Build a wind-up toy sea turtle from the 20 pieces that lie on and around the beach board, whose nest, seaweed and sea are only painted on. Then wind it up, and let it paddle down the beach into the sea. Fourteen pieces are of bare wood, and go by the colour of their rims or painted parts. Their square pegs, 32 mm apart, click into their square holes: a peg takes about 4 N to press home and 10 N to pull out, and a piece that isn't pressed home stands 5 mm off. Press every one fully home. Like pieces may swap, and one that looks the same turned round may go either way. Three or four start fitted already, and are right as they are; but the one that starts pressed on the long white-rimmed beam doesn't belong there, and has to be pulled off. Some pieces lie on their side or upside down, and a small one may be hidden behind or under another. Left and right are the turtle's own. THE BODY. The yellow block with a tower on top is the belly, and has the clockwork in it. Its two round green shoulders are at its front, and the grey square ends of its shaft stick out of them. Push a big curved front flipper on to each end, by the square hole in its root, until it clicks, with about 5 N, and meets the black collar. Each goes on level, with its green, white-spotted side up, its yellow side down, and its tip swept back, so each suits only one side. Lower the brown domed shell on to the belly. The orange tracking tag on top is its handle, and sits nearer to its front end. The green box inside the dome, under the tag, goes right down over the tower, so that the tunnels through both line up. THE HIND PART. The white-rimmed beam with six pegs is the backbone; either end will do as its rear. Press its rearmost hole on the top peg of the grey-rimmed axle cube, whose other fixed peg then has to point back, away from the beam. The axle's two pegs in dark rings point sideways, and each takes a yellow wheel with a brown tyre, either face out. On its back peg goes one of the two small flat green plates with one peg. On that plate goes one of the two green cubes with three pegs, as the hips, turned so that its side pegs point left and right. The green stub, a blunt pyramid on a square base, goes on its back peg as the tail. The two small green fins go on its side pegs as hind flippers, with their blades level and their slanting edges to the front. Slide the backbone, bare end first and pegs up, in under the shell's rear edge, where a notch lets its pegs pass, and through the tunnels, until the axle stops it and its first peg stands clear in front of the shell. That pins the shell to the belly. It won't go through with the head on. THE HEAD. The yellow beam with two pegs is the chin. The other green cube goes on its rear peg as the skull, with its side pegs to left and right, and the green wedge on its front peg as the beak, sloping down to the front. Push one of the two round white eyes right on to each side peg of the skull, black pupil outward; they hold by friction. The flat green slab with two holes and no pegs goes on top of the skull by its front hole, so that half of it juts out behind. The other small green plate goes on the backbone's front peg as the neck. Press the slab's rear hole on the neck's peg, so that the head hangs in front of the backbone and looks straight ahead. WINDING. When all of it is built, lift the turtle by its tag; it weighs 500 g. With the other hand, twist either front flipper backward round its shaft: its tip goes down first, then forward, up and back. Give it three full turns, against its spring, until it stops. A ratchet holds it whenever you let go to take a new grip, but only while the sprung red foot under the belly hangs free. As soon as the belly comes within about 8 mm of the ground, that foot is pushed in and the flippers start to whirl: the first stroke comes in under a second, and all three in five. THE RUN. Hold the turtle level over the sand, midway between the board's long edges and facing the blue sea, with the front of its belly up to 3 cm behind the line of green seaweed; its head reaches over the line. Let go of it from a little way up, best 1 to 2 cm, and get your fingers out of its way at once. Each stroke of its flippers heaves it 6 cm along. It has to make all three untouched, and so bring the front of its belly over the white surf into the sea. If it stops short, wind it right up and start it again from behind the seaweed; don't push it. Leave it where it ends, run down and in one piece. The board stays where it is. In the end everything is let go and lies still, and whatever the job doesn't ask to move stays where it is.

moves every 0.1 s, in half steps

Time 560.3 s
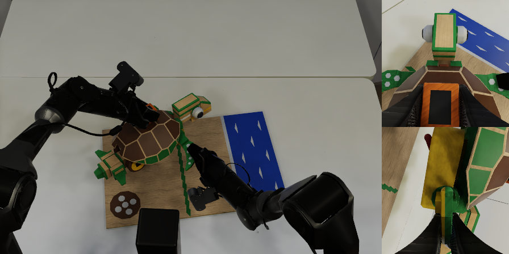C555 R503736402441517579473404500005 L481719416564569532559482421028

R498498498506498494495
R500498500504498496540
R500500500502498498540
R500498498502498500540
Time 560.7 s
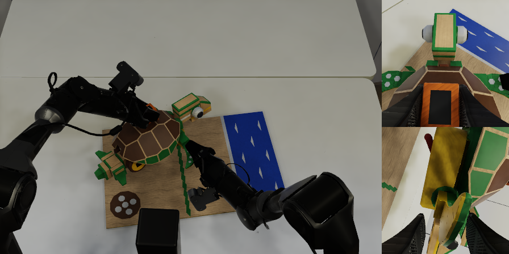C555 R502736402441516579471404498042 L481719416564569532559481422028

R498498498500498500540
R498500498500498500540
R498500498500498500534
R498500498500498500518
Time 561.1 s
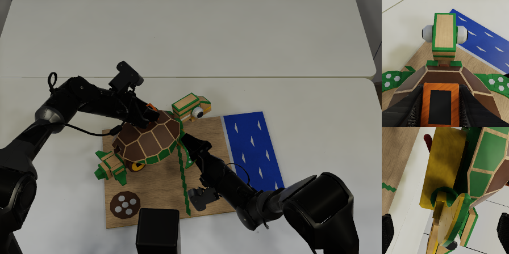C555 R502736402441516579471404498096 L481719416564569532559481422028

R498500498500498500506
hold
hold
hold
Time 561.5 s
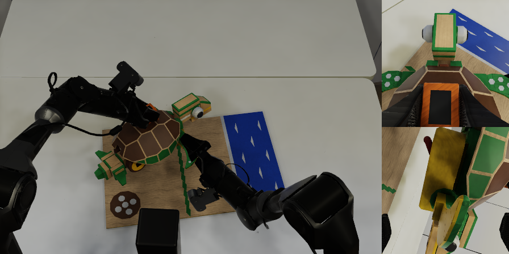C555 R502736401440516578471404497098 L481719416564569532559482422028

hold
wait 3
R508496492 L500512492500510504490
R515492483502502502500 L499524482500520506490
R528488466 L499530474504532508490
